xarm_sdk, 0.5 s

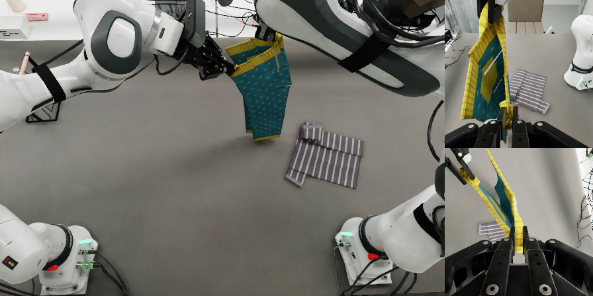R 418 -140 579, 22 -16 -96, 86 -44 27, 12. L 395 -41 488, 0 -79 -61, -100 0 1, 13. Camera -66 -7 1043, 39 -2 -92, -3 -100 1
right.set_servo_cartesian([417.7, -139.6, 579.3, 164.1, 2.3, 62.2])
right.set_gripper_position(114)
left.set_servo_cartesian([394.8, -41.3, 487.6, 179.4, -52.3, -89.3])
left.set_gripper_position(121)

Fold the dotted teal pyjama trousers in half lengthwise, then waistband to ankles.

right.set_servo_cartesian([417.7, -139.6, 579.3, 164.2, 2.3, 62.3])
right.set_gripper_position(2)
left.set_servo_cartesian([396.7, -41.3, 488.8, 179.4, -52.4, -89.3])
left.set_gripper_position(0)
